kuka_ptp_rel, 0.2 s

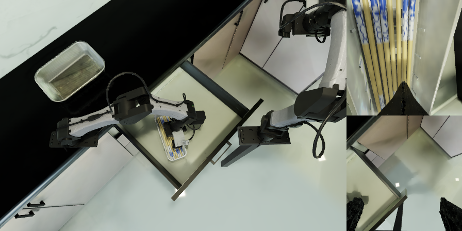R joints -13 78 99 -85 -7 -11, 277 -440 313, 45 2 -90, 0 -100 -3, 94. L joints -81 160 117 -67 3 80, 58 3 -132, -12 34 -93, -31 88 36, 0. Camera -242 -26 894, 36 1 -93, -2 -100 -1

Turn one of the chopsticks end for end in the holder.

L: PTP_REL {A1 0.04, A2 0.51, A3 -0.23, A4 0.69, A5 -0.02, A6 0.04}
